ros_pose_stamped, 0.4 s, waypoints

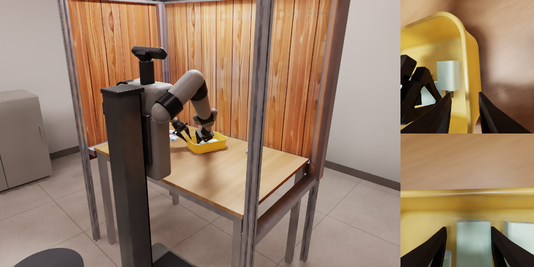R 533 169 29, 18 48 -86, 93 -37 -2, 46. L 431 188 70, 23 -57 -79, -79 36 -49, 29. Camera -803 -944 719, 72 60 -34, 64 -77 0
right_pose: {position: {x: 0.5335, y: 0.1692, z: 0.0290}, orientation: {x: -0.800, y: -0.538, z: -0.216, w: 0.157}}
right_gripper: {position: 0.0462}
left_pose: {position: {x: 0.4308, y: 0.1883, z: 0.0698}, orientation: {x: 0.466, y: -0.823, z: 0.321, w: 0.040}}
left_gripper: {position: 0.0291}

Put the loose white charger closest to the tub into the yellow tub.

right_pose: {position: {x: 0.5352, y: 0.1625, z: 0.1050}, orientation: {x: -0.797, y: -0.540, z: -0.223, w: 0.151}}
right_gripper: {position: 0.0514}
left_pose: {position: {x: 0.4130, y: 0.2230, z: 0.1072}, orientation: {x: 0.465, y: -0.825, z: 0.319, w: 0.041}}
left_gripper: {position: 0.0707}
